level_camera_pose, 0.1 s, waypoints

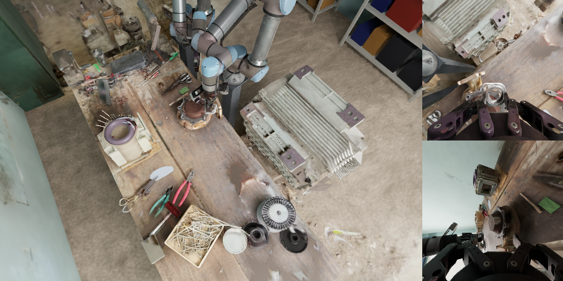R -78 1094 1002, -6 44 -89, 2 90 44, 87. L 0 1110 764, -1 100 0, -14 0 -99, 47. Camera 1314, 1 89 45, 100 -1 0
R481773501494544411502590544087 L500777441499600500486500401047

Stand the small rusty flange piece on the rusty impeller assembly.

R480773500495545411502590544088 L495776444500600500486500401006
